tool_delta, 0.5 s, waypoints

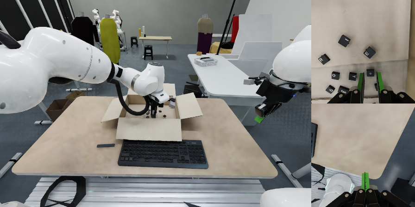R 452 361 366, 0 100 0, 94 0 34, 0. L -2 536 552, 0 100 0, -8 0 -100, 25. Camera 574, 1 61 79, 100 -2 0

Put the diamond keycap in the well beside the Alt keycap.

R500500500500500500501 L500500514500500500499
